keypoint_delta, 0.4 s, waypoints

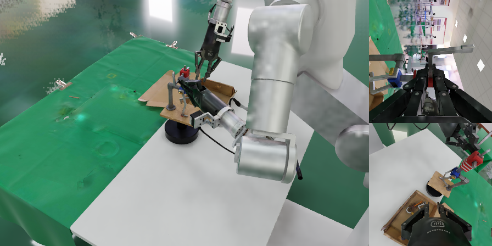R 72 833 1174, -28 90 -34, -95 -32 -6, 30. L -7 715 992, -59 -2 81, 2 -100 -2, 7. Camera 1033, 0 68 73, 100 0 0

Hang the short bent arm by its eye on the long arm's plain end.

R509547482500513583514522554 L500500500500507500500493500
